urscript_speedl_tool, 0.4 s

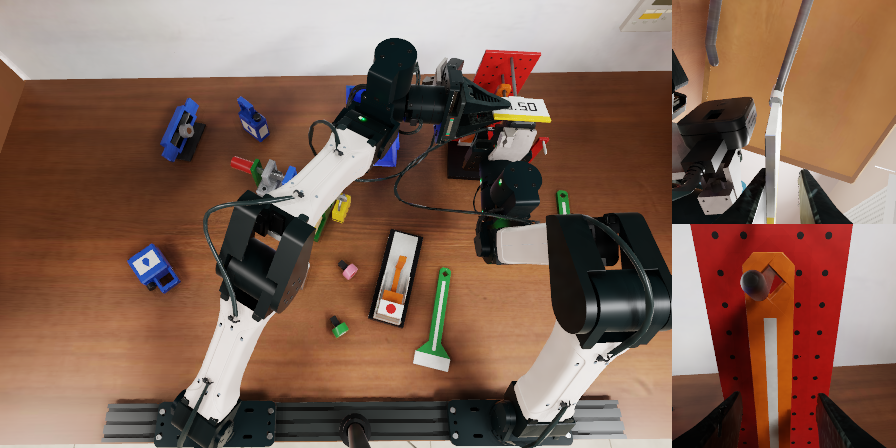R 287 632 456, 9 0 100, 100 0 -9, 41. L 243 511 393, 100 0 -8, 2 -96 29, 16. Camera 790, -1 93 37, 100 1 0

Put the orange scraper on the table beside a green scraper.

speedl(in_tool([0.001, -0.001, 0.002, 0.00, 0.00, 0.00]), a=5) # right
rq_move(145) # right
speedl(in_tool([0.000, 0.000, 0.000, 0.00, 0.00, 0.00]), a=5) # left
rq_move(213) # left
